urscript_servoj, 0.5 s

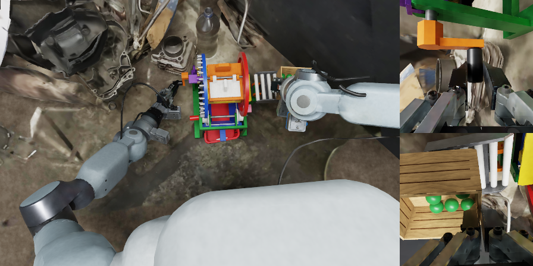R joints 19 33 -86 120 -55 -4 -61, 441 -224 289, 49 -7 -87, 14 99 0, 3. L joints 42 -60 39 -55 35 -5 -28, 537 92 94, 79 -52 -32, -37 0 -93, 16. Camera 104 48 1194, 22 -2 -98, -9 -100 0
servoj([0.3238, 0.5819, -1.5082, 2.0863, -0.9543, -0.0618, -1.0720]) # right
rq_move(246) # right
servoj([0.7406, -1.0416, 0.6814, -0.9569, 0.6053, -0.0906, -0.4817]) # left
rq_move(214) # left

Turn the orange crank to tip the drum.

servoj([0.3305, 0.6818, -1.4930, 2.0477, -0.9515, -0.0190, -1.0637]) # right
rq_move(255) # right
rq_move(255) # left
